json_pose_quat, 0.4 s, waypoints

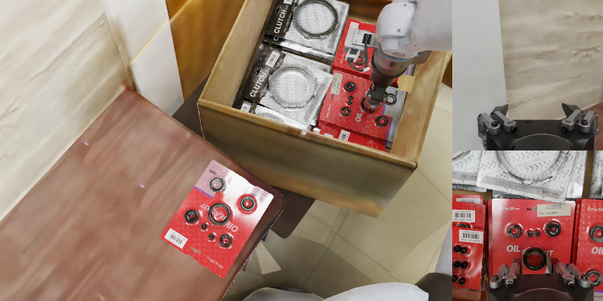R 334 -524 -128, -3 -7 -100, 60 -80 4, 39. L 421 341 152, 94 -23 -27, -24 -97 1, 90. Camera 148 32 857, 28 -22 -94, -61 -79 0
{"right": {"position": [0.334, -0.524, -0.128], "rotation": [0.029, 0.949, 0.313, -0.025], "gripper": 0.039}, "left": {"position": [0.421, 0.341, 0.152], "rotation": [0.077, 0.791, -0.091, 0.601], "gripper": 0.090}}

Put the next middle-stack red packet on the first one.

{"right": {"position": [0.326, -0.528, -0.104], "rotation": [0.031, 0.947, 0.316, -0.045], "gripper": 0.025}}
